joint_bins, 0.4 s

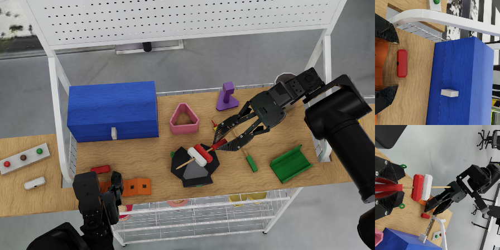R joints -58 -24 54 -46 -28 -22 94, 503 -54 236, -33 82 -47, 87 46 19, 11. L joints -24 64 -57 -124 85 9 62, 492 249 123, 79 10 -61, 12 -99 0, 62. Camera 146 60 1100, 43 -5 -90, -11 -99 0

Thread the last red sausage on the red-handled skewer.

128 128 128 128 128 128 128 0 126 123 127 137 126 130 124 167
